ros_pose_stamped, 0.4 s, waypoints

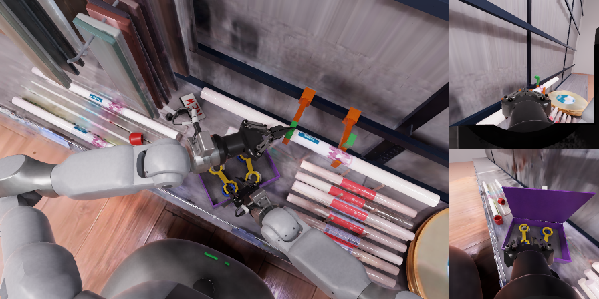R 425 76 89, 31 62 -72, 89 -46 0, 34. L 519 -20 472, 72 -67 -18, -69 -73 0, 0. Camera 181 -19 1291, 26 13 -96, 45 -89 0
right_pose: {position: {x: 0.4247, y: 0.0758, z: 0.0890}, orientation: {x: -0.793, y: -0.482, z: -0.317, w: 0.195}}
right_gripper: {position: 0.0343}
left_pose: {position: {x: 0.5194, y: -0.0197, z: 0.4716}, orientation: {x: 0.714, y: -0.284, z: 0.595, w: 0.236}}
left_gripper: {position: 0.0000}

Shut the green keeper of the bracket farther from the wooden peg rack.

right_pose: {position: {x: 0.4146, y: 0.0731, z: 0.0703}, orientation: {x: -0.798, y: -0.487, z: -0.304, w: 0.184}}
right_gripper: {position: 0.0350}
left_pose: {position: {x: 0.5077, y: -0.0199, z: 0.4676}, orientation: {x: 0.714, y: -0.283, z: 0.596, w: 0.235}}
